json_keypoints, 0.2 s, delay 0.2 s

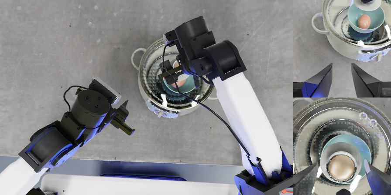R 415 -93 197, 25 13 -96, 45 -89 0, 66. L 306 69 218, 53 -38 -76, -58 -81 0, 26. Camera 197 -1 826, 19 0 -98, 5 -100 1
{"right": {"points": [384.3, -108.0, 311.8, 395.4, -54.2, 196.8, 434.2, -131.0, 196.8]}, "left": {"points": [243.2, 114.3, 309.6, 292.7, 50.0, 218.2, 319.8, 87.6, 218.2]}}

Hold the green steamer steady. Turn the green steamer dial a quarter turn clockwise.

{"right": {"points": [365.5, -141.0, 338.5, 382.5, -84.1, 225.7, 408.1, -166.0, 221.0]}, "left": {"points": [175.0, 30.3, 243.5, 253.7, -27.0, 169.5, 271.4, 16.5, 169.5]}}
